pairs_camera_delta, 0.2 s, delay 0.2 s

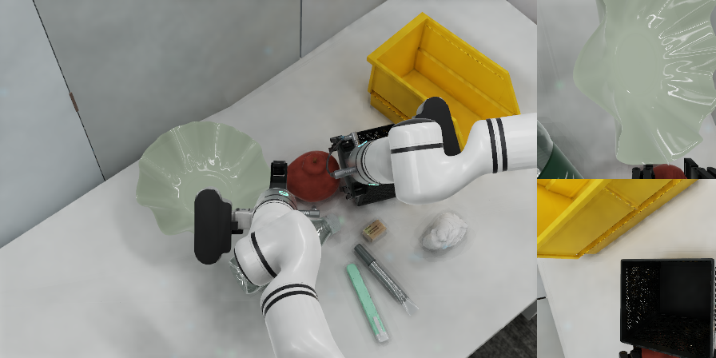R 113 -17 1099, -16 3 99, 26 96 1, 55. L 16 8 1105, 4 -22 97, 3 -97 -22, 33. Camera 1011, 0 -50 -87

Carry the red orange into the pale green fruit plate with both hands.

R: position x=-1 y=+1 z=+19 rotation rx=-0.2 ry=-0.2 rz=+0.1 grip=-1 | L: position x=+4 y=-8 z=+18 rotation rx=+0.4 ry=+0.3 rz=-0.3
